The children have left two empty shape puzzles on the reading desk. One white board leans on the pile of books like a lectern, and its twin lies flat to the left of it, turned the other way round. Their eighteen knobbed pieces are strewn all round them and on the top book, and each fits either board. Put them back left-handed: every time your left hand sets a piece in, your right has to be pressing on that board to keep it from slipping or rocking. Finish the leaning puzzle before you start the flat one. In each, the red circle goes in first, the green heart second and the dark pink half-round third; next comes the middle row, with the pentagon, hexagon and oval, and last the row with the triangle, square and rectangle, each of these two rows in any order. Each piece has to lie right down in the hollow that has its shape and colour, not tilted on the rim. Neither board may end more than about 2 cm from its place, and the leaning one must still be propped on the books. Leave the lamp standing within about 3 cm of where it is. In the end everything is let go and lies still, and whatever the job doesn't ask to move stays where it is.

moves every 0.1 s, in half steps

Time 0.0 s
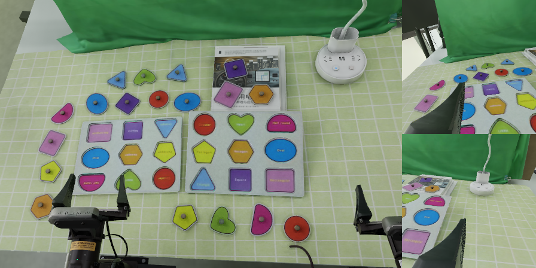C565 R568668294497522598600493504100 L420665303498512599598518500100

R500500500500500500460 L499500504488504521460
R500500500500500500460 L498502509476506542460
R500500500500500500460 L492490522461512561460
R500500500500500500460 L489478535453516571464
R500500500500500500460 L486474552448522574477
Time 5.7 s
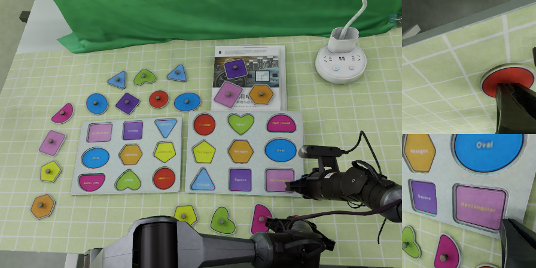C565 R532706305463589526593537506001 L529707281514594532407501537012

R504508497 L463456499501492504506
R505508497 L420444508505484503500
R505506497 L391436516508476498500
R505506497 L371442536509466494500
R505506497 L365446560511460492500
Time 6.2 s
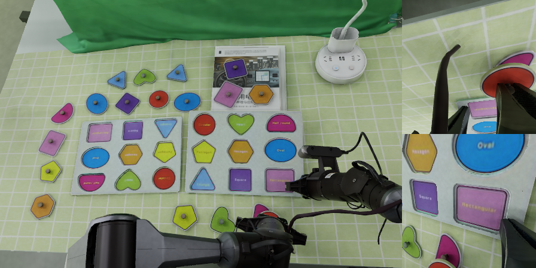C565 R531706305462589526593537506001 L509699283507593536403498524012

R505506497 L370452586512450487500
R505506497 L376456603513444485500
R505506497498504500505 L389460616515436483500
R505506497498504500505 L397464625516432480500
R505506497 L411466636516430478500
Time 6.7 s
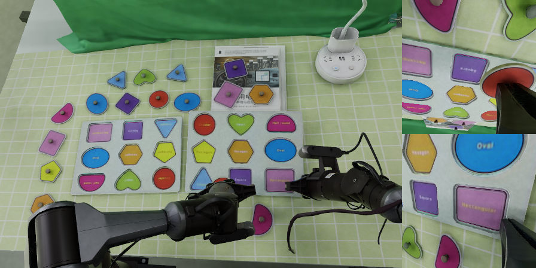C565 R531706305462589527592538506001 L484693304496590544402505481012

R505506497 L421468643518430478500
R505506497 L439474651518432480500
R505506497 L457474660520436478500
R505506497 L486482662520448478500
R505506497 L504490660520458480500
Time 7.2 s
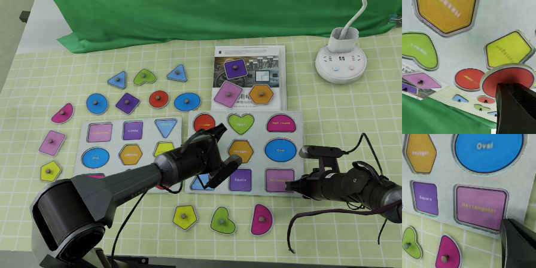C565 R531706305462589527592538505001 L472691334484586549422519441012

R505506497 L513502624517474484500
R505506497 L514510589512484489500
R505506497 L510504551509492492500
R505506497 L508494529507496494500
R505506497 L508486519505498495500
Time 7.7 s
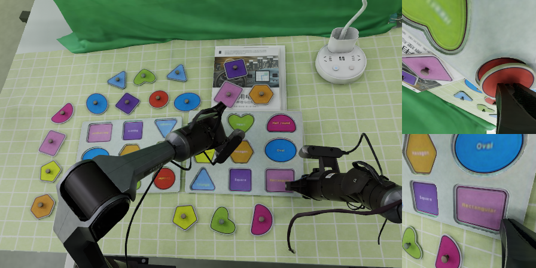C565 R531706305462589527592538505001 L473695346482584551429525434012

R505506497 L508482517505500497500
R505506497 L505482515505500497500
R505506497 L505484513
R505506497 L502488512
R505506497 L502490508
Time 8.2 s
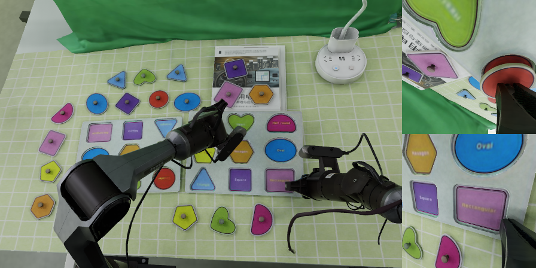C565 R531706305462589527592538505001 L473694348483584552429526435012

R505506497 L501494504
R505506497 L500496502
R505506497 L500496502
R505506497
R505506497
R505506497
R505506497
R505506497 L504508499
R505504497 L506516501
R505504497 L506520501
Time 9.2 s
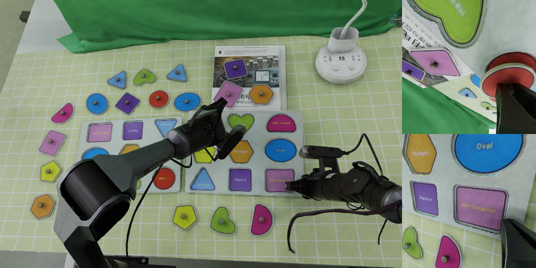C565 R532706305462588527592538505001 L474693349484583553429528435012

R505506497 L506524499
R505506497 L504522497
R504504497 L501518496
R504504497 L501514494
R504504499 L501514494
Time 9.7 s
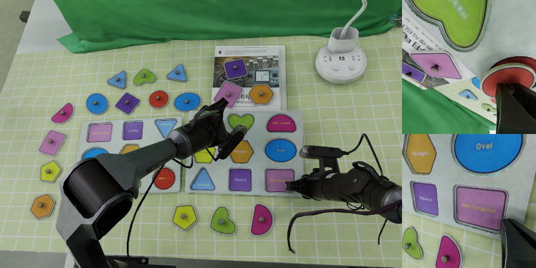C565 R532706305462588527592538505001 L474695349484583554429528435012

R504504497 L498514492
R504504497 L498512492
R504504497 L496510489
R504504497 L493508487
R504504497 L493506485
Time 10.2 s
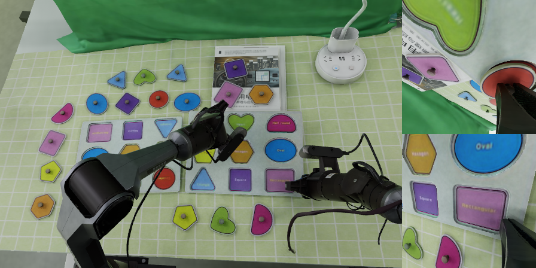C565 R532706305462588527592538505001 L474696348484583554429528435012

R504504497 L491506486
R504504499 L491506487
R504504499 L494504491
R504504497 L494504491
R504504497 L494504491
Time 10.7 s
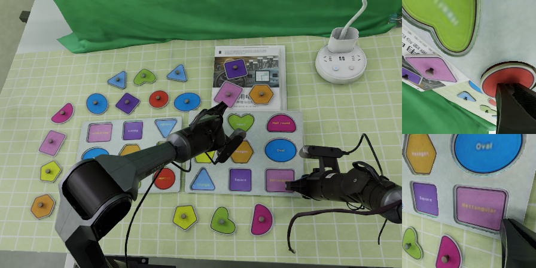C565 R532706305462588527592538505001 L474696348484583554429528436012

R504504497 L494504491
R504504497 L497504495
R504504497 L497504496
R504504497 L497502496
R504504499 L497502496
R504504497 L498502498
R504504497
R504504499
R504504497 L498502498498500500520
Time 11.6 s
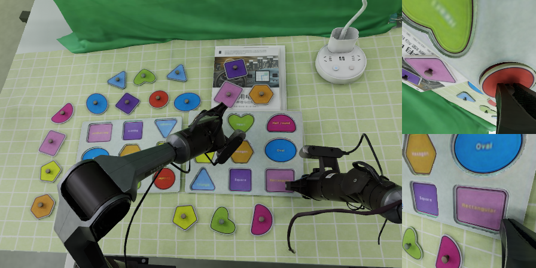C565 R532706305462588527592538505001 L473696347485583554429528436016

R504504497 L498502498498500500520
R504504499 L500500500500500500513
R504504499 L501498504
R504504497 L501498504
R504504497
R504504497
R504504499 L500486500
R504504497 L500474498
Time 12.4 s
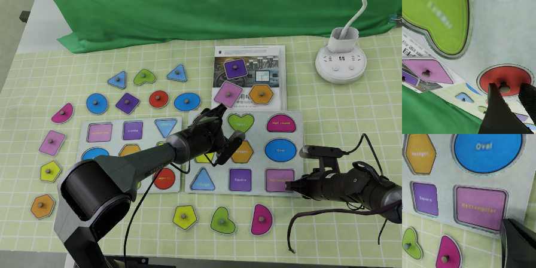C565 R532706305462588527592538505001 L473697346484583553429527435031

R504504497 L503454475497484486500
R504504497 L512434457494470473500
R504504497 L525426421490452449500
R504504499 L534428395486440433500
R504504497 L539452370478432431500
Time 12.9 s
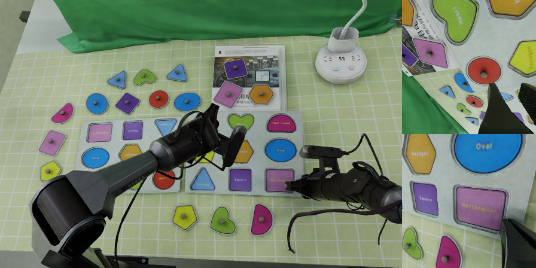C565 R532706305462588527592538505001 L475686333494590544458537417031

R504504497 L538476354470430435500
R504504497 L534502346461434449500
R504504497 L533516342457438458500
R504504499 L531534349454444473500
R504504497 L529546353454450485500
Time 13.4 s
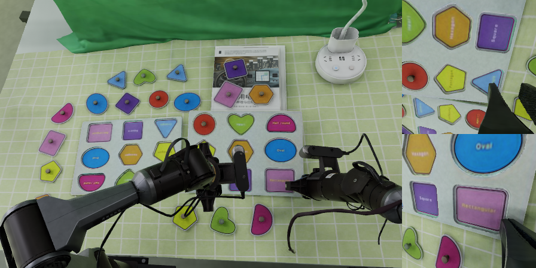C565 R532706305462588527592538504001 L481689302507598518508517402031

R504504497 L528562378463472497500
R504504497 L528574398473490508500
R504504497 L517576431482502512500
R504504499 L509568453490506512500
R504504497 L505540476497504505500
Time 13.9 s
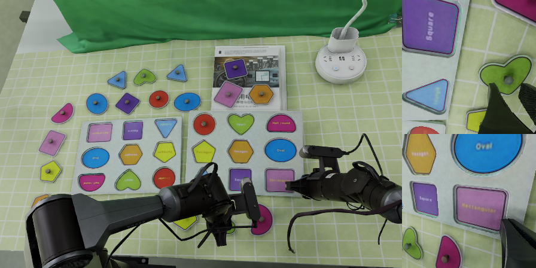C565 R532706305462588527592538504001 L483703285499600501513501401031

R504504497 L506518489
R504504499 L507504496
R504504497 L508502498
R504504497 L508500498
R504504499 L510500500
